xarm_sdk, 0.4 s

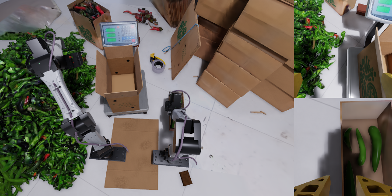R 337 -182 120, 57 -1 -82, 1 -100 2, 28. L 367 375 466, 73 4 -69, 20 -97 15, 94. Camera -116 -36 1073, 46 2 -89, 8 -100 2
right.set_servo_cartesian([337.4, -182.5, 119.8, 178.8, -35.0, 1.2])
right.set_gripper_position(255)
left.set_servo_cartesian([367.5, 374.7, 466.1, 167.3, -45.3, 21.0])
left.set_gripper_position(850)

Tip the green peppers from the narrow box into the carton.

right.set_servo_cartesian([329.6, -181.6, 109.3, 179.5, -33.4, 0.9])
right.set_gripper_position(257)
left.set_servo_cartesian([365.1, 373.3, 471.2, 167.8, -46.2, 20.4])
